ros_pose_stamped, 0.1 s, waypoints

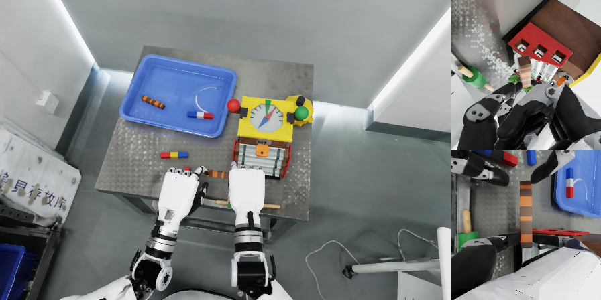R 457 -10 91, 53 37 -76, 80 6 60, 13, tips -5 120 208, -5 150 202, -15 117 145, -33 120 143, -51 125 142. L 433 48 106, 56 -73 -40, 64 7 76, 22, tips 86 103 176, 87 156 181, 74 120 126, 90 120 117, 107 125 111. Camera 220 -48 799, 40 9 -91, 21 -98 0
right_pose: {position: {x: 0.4573, y: -0.0098, z: 0.0910}, orientation: {x: 0.596, y: 0.724, z: 0.335, w: 0.093}}
right_gripper: {position: 0.0132}
right_thumb: {thumb_x: -0.0047, thumb_y: 0.1197, thumb_z: 0.2084}
right_index: {index_x: -0.0052, index_y: 0.1504, index_z: 0.2018}
right_middle: {middle_x: -0.0154, middle_y: 0.1168, middle_z: 0.1453}
right_ring: {ring_x: -0.0331, ring_y: 0.1200, ring_z: 0.1432}
right_little: {little_x: -0.0507, little_y: 0.1247, little_z: 0.1425}
left_pose: {position: {x: 0.4333, y: 0.0480, z: 0.1062}, orientation: {x: 0.681, y: 0.485, z: 0.017, w: 0.548}}
left_gripper: {position: 0.0218}
left_thumb: {thumb_x: 0.0861, thumb_y: 0.1034, thumb_z: 0.1760}
left_index: {index_x: 0.0871, index_y: 0.1564, index_z: 0.1808}
left_middle: {middle_x: 0.0742, middle_y: 0.1199, middle_z: 0.1260}
left_ring: {ring_x: 0.0897, ring_y: 0.1205, ring_z: 0.1171}
left_little: {little_x: 0.1074, little_y: 0.1246, little_z: 0.1107}

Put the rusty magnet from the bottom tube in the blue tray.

right_pose: {position: {x: 0.4591, y: -0.0100, z: 0.0940}, orientation: {x: 0.596, y: 0.722, z: 0.338, w: 0.097}}
right_gripper: {position: 0.0000}
right_thumb: {thumb_x: -0.0047, thumb_y: 0.1193, thumb_z: 0.2086}
left_pose: {position: {x: 0.4392, y: 0.0469, z: 0.1039}, orientation: {x: 0.683, y: 0.487, z: 0.023, w: 0.544}}
left_gripper: {position: 0.0279}
left_thumb: {thumb_x: 0.0860, thumb_y: 0.1051, thumb_z: 0.1756}
left_index: {index_x: 0.0871, index_y: 0.1560, index_z: 0.1807}
